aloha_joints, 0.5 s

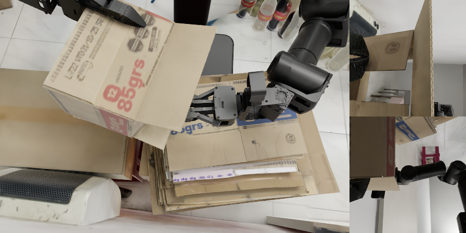R joints -117 -108 131 -136 26 -45 0, 255 -100 494, 22 95 -21, 6 20 98, 2. L joints -10 29 -20 -112 26 17 -55, 400 -39 393, 11 -99 -8, -99 -12 1, 0. Camera 605 10 944, -32 -3 -95, -10 99 0
[-0.170, 0.514, -0.354, -1.960, 0.459, 0.301, -0.964, 0.00, -2.049, -1.892, 2.280, -2.374, 0.453, -0.788, 0.006, 0.03]

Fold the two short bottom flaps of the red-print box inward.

[-0.149, 0.487, -0.406, -2.052, 0.431, 0.359, -0.892, 0.00, -2.049, -1.892, 2.280, -2.374, 0.453, -0.788, 0.006, 0.00]
